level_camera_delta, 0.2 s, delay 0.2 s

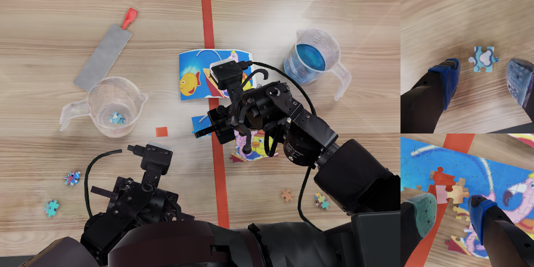R 188 821 303, -10 98 20, 90 0 43, 23. L 43 840 155, 6 98 20, 97 0 -26, 34. Camera 853, 16 93 32, 99 -17 0

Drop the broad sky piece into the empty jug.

R548492494500475499498 L500500500500500500501
